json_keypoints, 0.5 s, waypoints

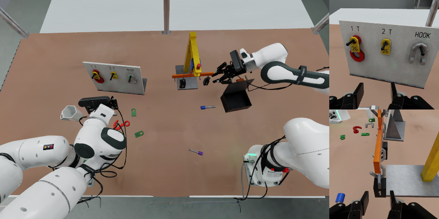R 449 -277 142, -7 79 -61, 100 8 -1, 41. L 286 328 209, 82 7 -56, 9 -100 0, 50. Camera -53 19 935, 36 1 -93, -1 -100 -1
{"right": {"points": [456.5, -371.2, 215.8, 418.3, -278.8, 142.8, 478.9, -274.2, 142.2]}, "left": {"points": [187.7, 318.8, 276.9, 289.5, 293.1, 209.2, 283.3, 362.5, 209.2]}}

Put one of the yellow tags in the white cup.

{"right": {"points": [456.3, -371.0, 215.9, 418.0, -278.8, 142.7, 478.8, -274.1, 142.2]}, "left": {"points": [309.3, 330.0, 323.4, 383.6, 288.7, 230.1, 386.8, 367.5, 231.1]}}
